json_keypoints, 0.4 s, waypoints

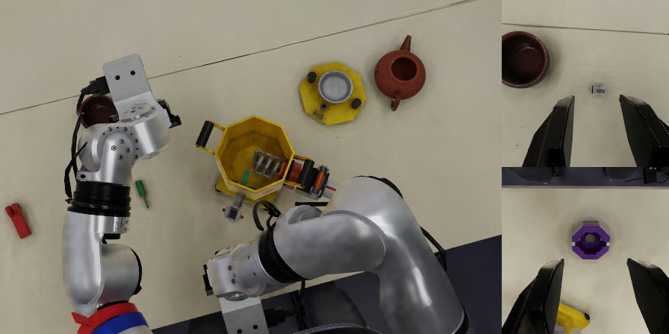R 155 52 65, -1 0 -100, -4 100 0, 49. L 413 127 91, 50 4 -87, 11 -99 1, 34. Camera 139 34 833, 21 -5 -98, -22 -97 0
{"right": {"points": [155.5, 51.5, 184.6, 156.1, 17.2, 64.6, 153.6, 85.9, 64.6]}, "left": {"points": [354.0, 122.2, 195.1, 416.3, 100.8, 91.3, 410.6, 154.0, 90.7]}}

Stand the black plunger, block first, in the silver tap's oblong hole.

{"right": {"points": [155.8, 50.3, 184.0, 157.1, 15.7, 63.9, 154.9, 85.5, 64.1]}, "left": {"points": [355.4, 124.7, 195.4, 418.2, 105.5, 91.6, 411.9, 157.6, 91.4]}}
